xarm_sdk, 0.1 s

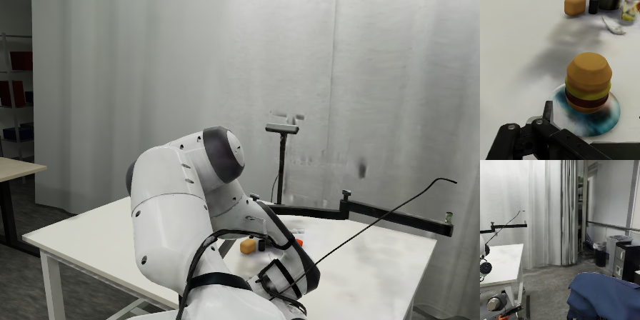R 650 -23 43, 87 28 -39, 31 -95 0, 88. Camera -395 -135 753, 95 18 -25, 18 -98 0
arm.set_servo_cartesian([650.4, -22.8, 43.1, -179.7, -66.8, 17.6])
arm.set_gripper_position(849)

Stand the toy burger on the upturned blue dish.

arm.set_servo_cartesian([632.8, -24.4, 56.9, -179.9, -68.2, 17.7])
arm.set_gripper_position(850)
